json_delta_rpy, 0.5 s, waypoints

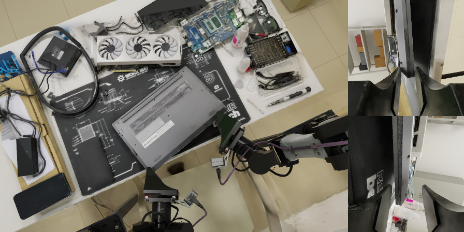R 170 -122 54, 85 48 -23, 21 10 97, 48. L 107 144 44, 87 -43 -23, -24 2 -97, 22. Camera 106 67 812, 17 -8 -98, -42 -91 0

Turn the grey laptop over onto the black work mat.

{"right": {"position": {"x": 21.4, "y": 0.9, "z": -5.9}, "rotation": {"roll": -0.2, "pitch": -0.7, "yaw": -5.5}, "grip": 0.56}, "left": {"position": {"x": 0.1, "y": -1.1, "z": 3.4}, "rotation": {"roll": -1.7, "pitch": -0.7, "yaw": 0.5}, "grip": 0.00}}
